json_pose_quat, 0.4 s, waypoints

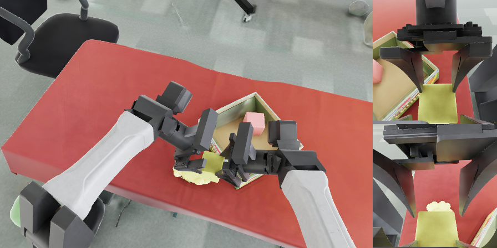R 400 -23 144, 1 87 -49, 100 -2 -1, 49. L 404 30 161, 2 -76 -64, -100 0 -3, 74. Camera 151 2 770, 49 14 -86, 28 -96 0
{"right": {"position": [0.400, -0.023, 0.144], "rotation": [0.357, -0.620, -0.603, -0.355], "gripper": 0.049}, "left": {"position": [0.404, 0.030, 0.161], "rotation": [0.290, 0.637, -0.645, 0.306], "gripper": 0.074}}

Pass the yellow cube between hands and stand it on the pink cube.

{"right": {"position": [0.453, -0.052, 0.162], "rotation": [0.287, -0.704, -0.489, -0.428], "gripper": 0.008}, "left": {"position": [0.400, 0.046, 0.164], "rotation": [0.263, 0.637, -0.664, 0.289]}}
